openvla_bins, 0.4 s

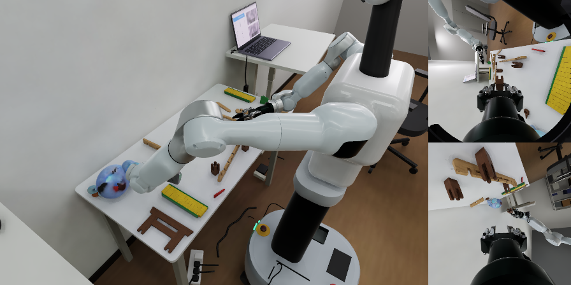R 106 -113 1243, -91 30 -30, 39 35 -85, 45. L -105 40 1102, 39 -25 89, -16 93 33, 30. Camera 962, 0 -74 -67

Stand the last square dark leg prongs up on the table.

129 127 114 123 90 125 141 163 99 139 156 144 104 0
